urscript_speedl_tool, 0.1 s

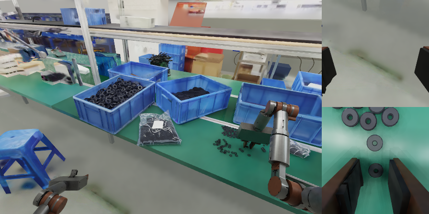R 474 616 598, 6 98 19, 95 0 -32, 24. L -458 793 523, -1 67 74, 100 0 1, 72. Base. Camera 633, 0 53 85, 100 0 0

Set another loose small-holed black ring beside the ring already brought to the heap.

speedl(in_tool([-0.001, 0.001, 0.009, 0.00, 0.00, 0.00]), a=5) # right
rq_move(177) # right
speedl(in_tool([0.000, 0.000, 0.000, 0.00, 0.00, 0.00]), a=5) # left
rq_move(0) # left
set_base([0.000, 0.000, 0.00])
